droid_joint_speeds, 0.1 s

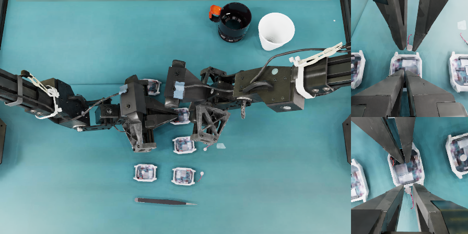R joints -9 15 30 1 21 -1, 68 -41 33, 7 41 -91, 99 -17 0, 6. L joints 7 28 44 0 -47 1, 68 1 21, 13 -89 -43, -99 -14 -1, 0. Camera -161 -9 783, 28 1 -96, 0 -100 -1

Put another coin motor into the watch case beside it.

[0.00, 0.13, -0.08, -0.01, -0.05, 0.01, 1.00, 0.00, 0.00, 0.00, 0.00, 0.00, 0.00, 1.00]
